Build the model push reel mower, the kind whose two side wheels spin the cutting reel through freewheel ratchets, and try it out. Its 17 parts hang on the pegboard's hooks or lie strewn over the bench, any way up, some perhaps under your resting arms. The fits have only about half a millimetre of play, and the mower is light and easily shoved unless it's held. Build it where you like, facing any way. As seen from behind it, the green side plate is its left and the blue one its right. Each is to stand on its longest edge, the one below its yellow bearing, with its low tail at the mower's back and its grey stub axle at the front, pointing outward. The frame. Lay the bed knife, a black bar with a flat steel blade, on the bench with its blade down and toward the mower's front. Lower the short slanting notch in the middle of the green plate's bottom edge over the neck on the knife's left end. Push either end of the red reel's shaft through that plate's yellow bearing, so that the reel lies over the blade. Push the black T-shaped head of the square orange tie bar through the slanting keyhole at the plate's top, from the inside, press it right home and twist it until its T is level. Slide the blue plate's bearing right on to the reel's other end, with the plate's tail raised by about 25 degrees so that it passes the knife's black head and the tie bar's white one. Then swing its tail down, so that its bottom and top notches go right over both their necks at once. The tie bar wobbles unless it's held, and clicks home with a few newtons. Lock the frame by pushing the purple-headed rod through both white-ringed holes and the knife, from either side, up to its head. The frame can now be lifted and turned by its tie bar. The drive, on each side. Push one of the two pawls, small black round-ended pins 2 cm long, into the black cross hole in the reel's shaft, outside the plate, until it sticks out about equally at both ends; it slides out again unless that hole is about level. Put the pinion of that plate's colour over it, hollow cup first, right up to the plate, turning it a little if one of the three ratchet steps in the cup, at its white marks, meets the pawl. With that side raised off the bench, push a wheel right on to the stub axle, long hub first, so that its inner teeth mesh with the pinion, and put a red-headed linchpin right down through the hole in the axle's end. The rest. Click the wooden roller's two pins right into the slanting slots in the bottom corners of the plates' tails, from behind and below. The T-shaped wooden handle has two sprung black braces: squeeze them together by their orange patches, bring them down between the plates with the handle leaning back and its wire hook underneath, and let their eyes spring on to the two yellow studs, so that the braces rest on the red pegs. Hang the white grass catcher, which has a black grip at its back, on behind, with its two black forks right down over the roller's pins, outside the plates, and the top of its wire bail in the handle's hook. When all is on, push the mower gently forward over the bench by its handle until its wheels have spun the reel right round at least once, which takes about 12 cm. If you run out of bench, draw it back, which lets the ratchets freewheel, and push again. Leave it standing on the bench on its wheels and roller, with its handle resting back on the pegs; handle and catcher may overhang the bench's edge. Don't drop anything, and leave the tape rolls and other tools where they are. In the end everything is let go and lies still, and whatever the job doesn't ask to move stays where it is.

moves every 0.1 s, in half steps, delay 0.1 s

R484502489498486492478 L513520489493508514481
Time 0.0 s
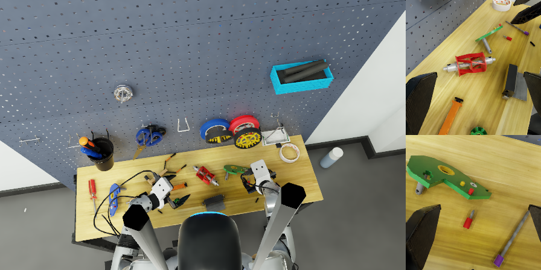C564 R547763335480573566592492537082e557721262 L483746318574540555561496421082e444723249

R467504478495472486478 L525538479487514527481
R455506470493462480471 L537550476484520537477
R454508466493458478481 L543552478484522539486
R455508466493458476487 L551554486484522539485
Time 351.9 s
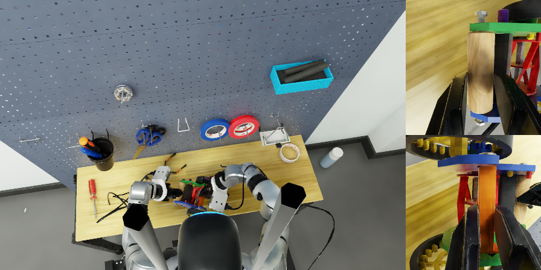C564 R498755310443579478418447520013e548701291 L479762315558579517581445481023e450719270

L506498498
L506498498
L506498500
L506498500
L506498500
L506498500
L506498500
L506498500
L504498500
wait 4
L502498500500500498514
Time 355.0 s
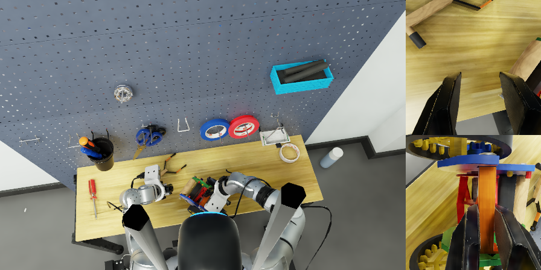C564 R502757309448585495427459555013e559703284 L465761320519590538594472518036e455723266

R514498505492544492490 L462528508501462530500
R514498507490544492490 L472530509501464528500
R514498509490544492490 L462534508501462532500
R516498509490546492490 L462536508500462534500
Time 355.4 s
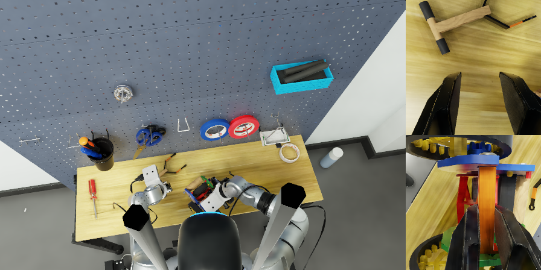C564 R504757310453588503442466574013e561704282 L462765323499591542591483537036e457725264

R516500507488544491490 L462538506498462534500
R514500507488544493490 L462538504498462536500
R514500509488544495490 L462536504498462536500
R516500509488542495490 L464532506500464534500
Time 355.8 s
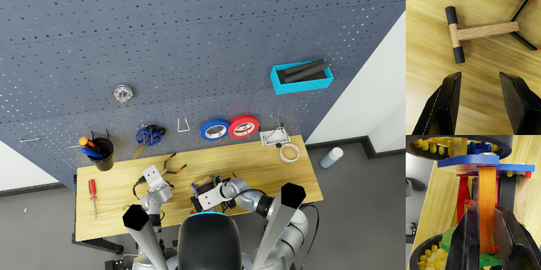C564 R506757311457590508460474588013e561706281 L458770325479589540584495555036e462726264

R512500507492528496490 L468522503499476526500
R508500506492528498490 L476510497499488518500
R508500506492534498490 L484502495497496512500
R502500508488542497490 L490500496498498510500
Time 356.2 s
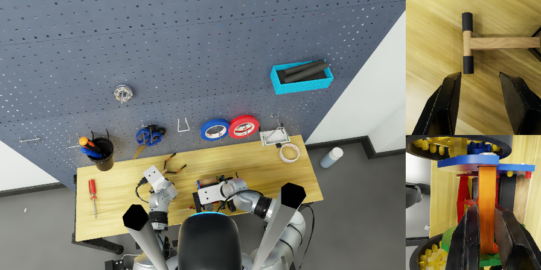C564 R508758312461592510478481596013e559707281 L455773326466586537576502565036e465725266

R503500512488544497490 L490502494498500508500
R501502512488544497490 L490500496500500508500
R505500516488546497490 L492500496500500506500
R503500516488546499490 L492500498
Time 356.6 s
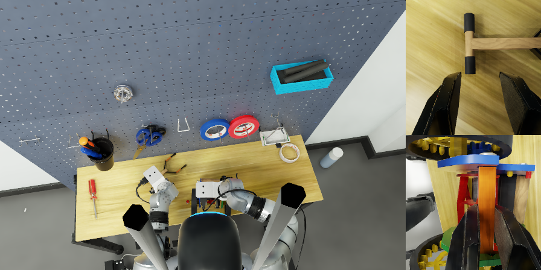C564 R506758313464593511503489599013e555710282 L455773325464586536576505565036e465726266

R503500516488546501490 L496500498
R503500518490544502490
R503502516490544502490
R503504512488544503490
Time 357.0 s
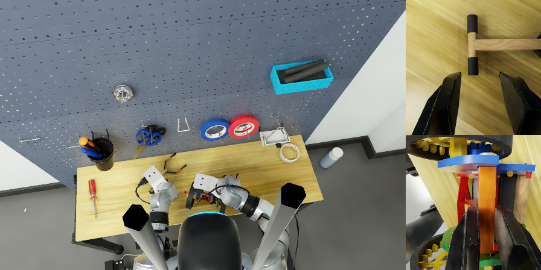C564 R505758316467593514529496596013e549713282 L454773325462585536575506565036e465726265

R503504512488544503490
R508502508492530502490
R508502504496514500490
R508502502
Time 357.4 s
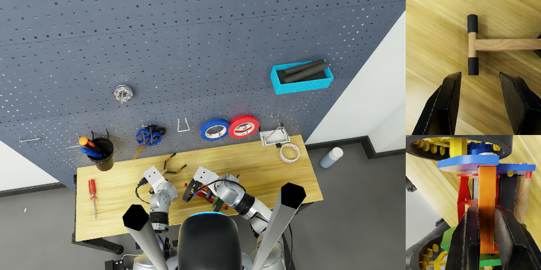C564 R505758317468594515549503587013e545715282 L454773325462585536575506566036e465726265

hold
hold
hold
hold
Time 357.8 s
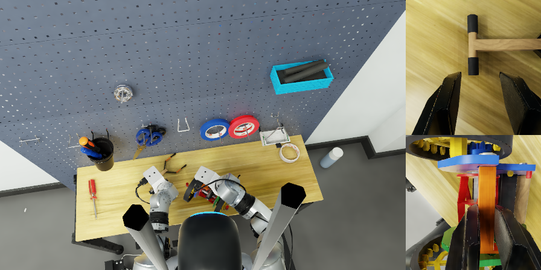C564 R506759317469594515551503586013e545715282 L454773325462585536575506566036e465726265

hold
hold
hold
hold
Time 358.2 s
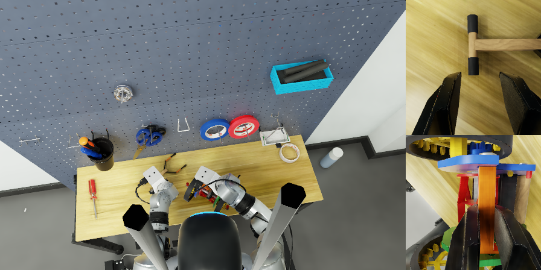C564 R506759318469594515550503586013e545715282 L454773325462585536575506566036e465726265

hold
L494512500
L488522499500498498500
L486530497
L492522498
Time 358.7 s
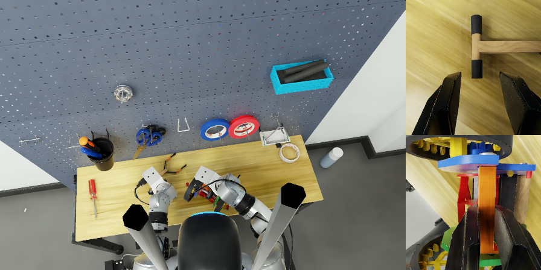C564 R506759318469594515550503587013e545715282 L453775325462585536575506566036e464726266

L494516504
L496512508
L496514508
L496514508
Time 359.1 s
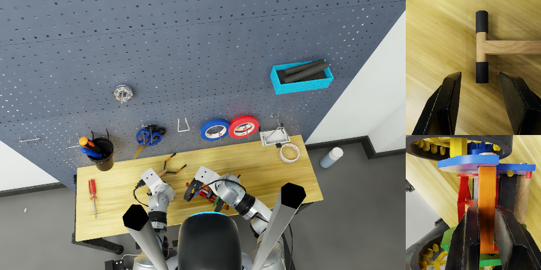C564 R506759318469594515550503587013e545715282 L451779325462586535575505566036e464725266

L496514508
L496510508
L498508506
L500504504502500498465
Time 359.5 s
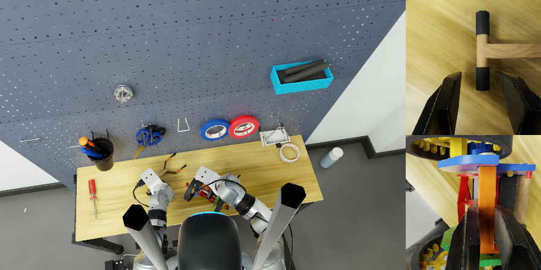C564 R506759318469594515550502587013e545715282 L451781326462586535574505567036e464724268

L502502504502500498465
L502500504502500500479
L500500502500500500490
L500500502500502500490
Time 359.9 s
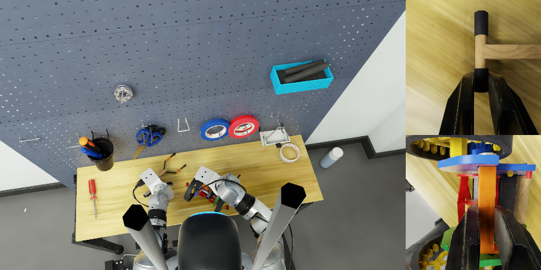C564 R506759318469594515550502587013e545715282 L450781326462585536574505567011e464724268

L502500500500502498490
hold
hold
hold
